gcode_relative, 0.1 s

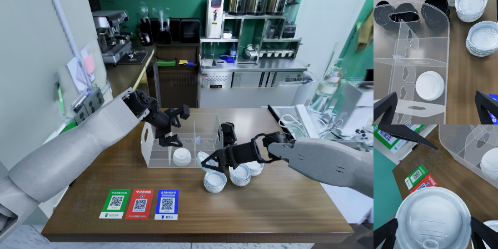R 581 -18 184, 21 85 -49, 73 -47 -50, 80. L 692 88 206, 24 -58 -78, -97 -5 -25, 89. Base. Camera 155 60 635, 81 0 -58, 0 -100 0

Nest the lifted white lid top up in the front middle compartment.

T1 G91 G1 X7.3 Y8.8 Z8.3 A4.4 B0.5 C-0.1 S75.6
T2 G91 G1 X-14.2 Y-0.2 Z5.1 A-4.2 B-0.8 C-1.0 S90.0
